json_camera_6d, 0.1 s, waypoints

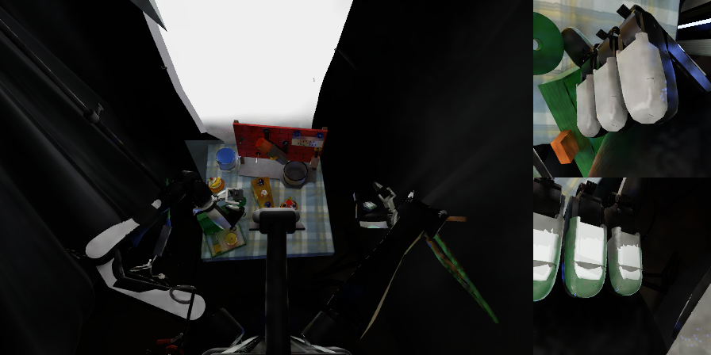R 358 50 1023, 7 -65 76, 71 -50 -49, 60, tips 47 121 71, 59 41 84, 27 85 -5, 45 78 -12, 57 81 -32. L -96 88 1030, 27 -26 93, 21 96 20, 40, tips 36 -106 74, 40 -43 81, 18 -76 6, 34 -76 -8, 48 -75 -21. Camera 1076, -1 -47 -88
{"right": {"position": [0.358, 0.050, 1.023], "rotation": [-0.701, -0.574, -0.424, 0.710, -0.504, -0.491], "gripper": 0.060, "thumb": [0.047, 0.121, 0.071], "index": [0.059, 0.041, 0.084], "middle": [0.027, 0.085, -0.005], "ring": [0.045, 0.078, -0.012], "little": [0.057, 0.081, -0.032]}, "left": {"position": [-0.096, 0.088, 1.030], "rotation": [0.938, -0.144, -0.314, 0.214, 0.956, 0.201], "gripper": 0.040, "thumb": [0.036, -0.106, 0.074], "index": [0.040, -0.043, 0.081], "middle": [0.018, -0.076, 0.006], "ring": [0.034, -0.076, -0.008], "little": [0.048, -0.075, -0.021]}}

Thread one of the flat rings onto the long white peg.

{"right": {"position": [0.358, 0.050, 1.022], "rotation": [-0.700, -0.575, -0.423, 0.711, -0.506, -0.489], "gripper": 0.063, "thumb": [0.047, 0.120, 0.071], "index": [0.059, 0.042, 0.084], "middle": [0.027, 0.085, -0.005], "ring": [0.045, 0.078, -0.012], "little": [0.057, 0.081, -0.032]}, "left": {"position": [-0.079, 0.046, 1.033], "rotation": [0.948, 0.047, -0.313, 0.085, 0.915, 0.394], "gripper": 0.000, "thumb": [0.036, -0.106, 0.074], "index": [0.040, -0.043, 0.081], "middle": [0.018, -0.076, 0.005], "ring": [0.034, -0.076, -0.008], "little": [0.048, -0.075, -0.021]}}
